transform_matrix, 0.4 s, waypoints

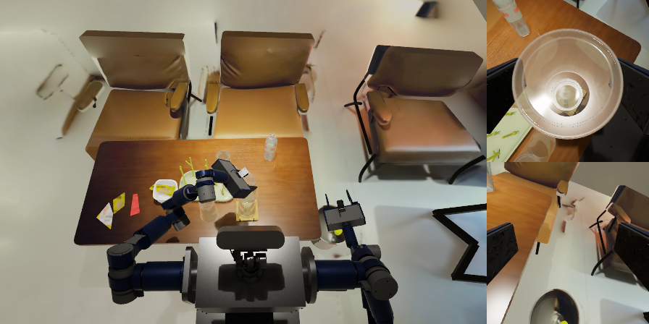R 392 -413 172, 93 -4 -38, 9 -95 31, 86. L 388 -5 335, 32 -48 -82, -83 -55 0, 72. Camera -138 11 1414, 50 0 -87, -1 -100 -1
right matrix: 0.369 0.090 0.925 0.392 0.320 -0.947 -0.036 -0.413 0.873 0.309 -0.378 0.172; gripper: 0.086
left matrix: 0.456 -0.832 0.315 0.388 -0.682 -0.554 -0.477 -0.005 0.572 0.003 -0.820 0.335; gripper: 0.072

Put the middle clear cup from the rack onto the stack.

right matrix: 0.370 0.091 0.925 0.392 0.321 -0.947 -0.035 -0.411 0.872 0.310 -0.379 0.173
left matrix: 0.457 -0.832 0.316 0.388 -0.682 -0.555 -0.477 -0.004 0.572 0.002 -0.820 0.255; gripper: 0.069
